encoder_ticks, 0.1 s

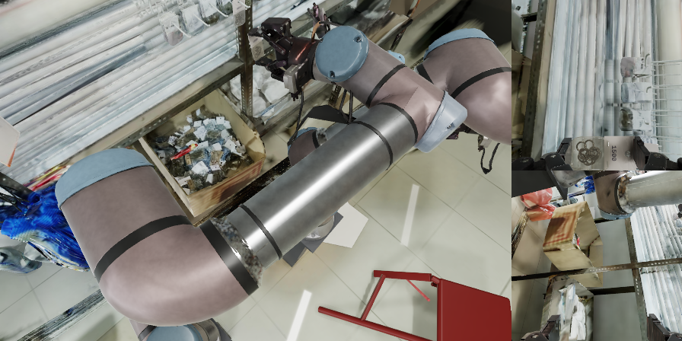R joints -39 -47 73 -39 -66 -76, -82 -737 396, 88 43 -22, 25 -3 97, 87. L joints -8 -75 71 -45 -21 -42, 305 -316 704, 96 10 -28, 28 1 96, 67. Camera -88 97 1160, 33 -34 -88, -72 -69 0
1604,1511,2878,1600,1296,1186,87,1954,1198,2858,1535,1808,1572,67

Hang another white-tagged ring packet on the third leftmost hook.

1604,1511,2878,1600,1296,1186,88,1995,1148,2892,1466,1831,1663,27
